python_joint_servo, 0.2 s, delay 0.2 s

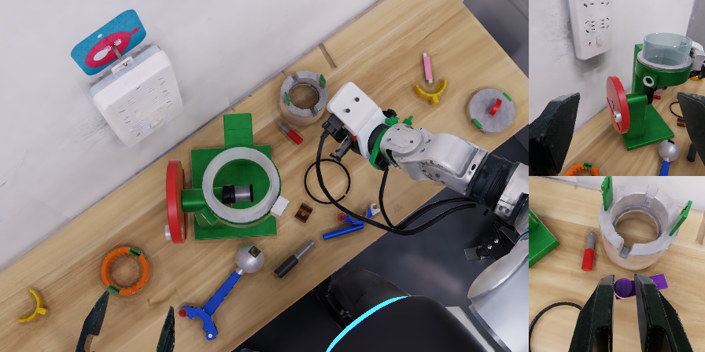R joints -17 -46 23 -2 50 32 -10, 300 -194 69, 69 18 -70, 25 -97 -1, 12. L joints 15 38 23 -21 -40 5 -56, 225 167 244, 62 -78 -6, -78 -62 1, 70. Camera 127 59 1050, 17 -12 -98, -60 -80 0
right.servo_j([-0.293, -0.798, 0.405, -0.027, 0.876, 0.551, -0.178])
right.gripper.move(0.012)
left.servo_j([0.258, 0.661, 0.408, -0.360, -0.691, 0.094, -0.979])
left.gripper.move(0.070)

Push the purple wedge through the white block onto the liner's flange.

right.servo_j([-0.140, -1.131, 0.324, -0.418, 0.966, 0.601, -0.005])
right.gripper.move(0.000)
